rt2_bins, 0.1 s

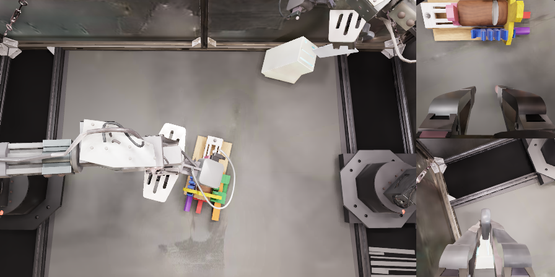R 302 -316 266, -10 -46 -88, -95 31 -6, 10. L 49 85 154, -3 5 -100, -97 24 4, 26. Camera -3 0 769, 18 -2 -98, 0 -100 2

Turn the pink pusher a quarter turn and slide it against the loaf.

0 110 142 121 137 114 137 255 124 151 131 127 129 127 153
